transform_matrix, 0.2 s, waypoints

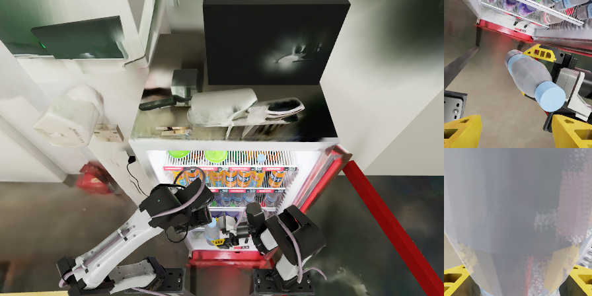R 154 19 519, -4 97 -26, 100 5 1, 54. L 144 71 695, 19 -16 -97, 30 -93 21, 53. Camera -99 -22 1448, 57 1 -82, 1 -100 -1
right matrix: -0.017 0.999 -0.043 0.154 0.257 0.046 0.965 0.019 0.966 0.005 -0.257 0.519; gripper: 0.054
left matrix: 0.935 0.299 0.192 0.144 0.330 -0.931 -0.158 0.071 0.131 0.211 -0.969 0.695; gripper: 0.053

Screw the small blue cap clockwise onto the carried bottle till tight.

right matrix: -0.019 0.999 -0.040 0.153 0.249 0.044 0.967 0.018 0.968 0.009 -0.250 0.519; gripper: 0.013
left matrix: 0.818 0.565 0.110 0.152 0.574 -0.816 -0.075 0.048 0.047 0.125 -0.991 0.687; gripper: 0.051
